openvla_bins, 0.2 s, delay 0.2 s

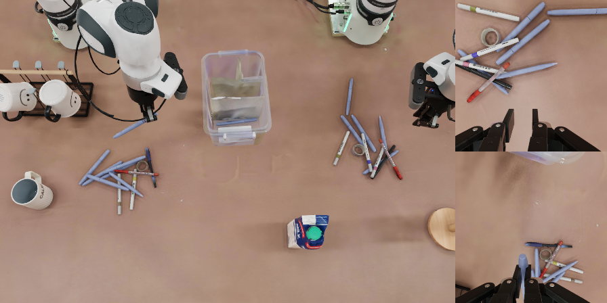R -220 -97 943, -13 42 90, 36 86 -35, 8. L 556 -96 999, 1 34 94, 25 -91 33, 26. Camera 1059, -2 -35 -94

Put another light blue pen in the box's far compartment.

153 122 130 129 142 141 1 128 128 128 128 128 128 75
